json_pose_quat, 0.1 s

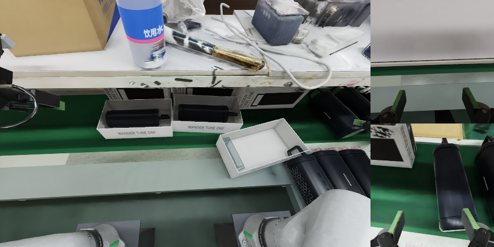R 396 -809 179, 75 13 -65, 16 -99 -1, 91. L 344 357 383, 47 0 -88, 0 -100 0, 90. Camera 72 0 700, 54 -4 -84, -5 -100 2
{"right": {"position": [0.396, -0.809, 0.179], "rotation": [0.038, -0.906, -0.070, -0.415], "gripper": 0.091}, "left": {"position": [0.344, 0.357, 0.383], "rotation": [0.002, 0.971, 0.002, 0.241], "gripper": 0.090}}

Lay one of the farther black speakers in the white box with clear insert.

{"right": {"position": [0.416, -0.834, 0.170], "rotation": [0.042, -0.898, -0.083, -0.431]}}
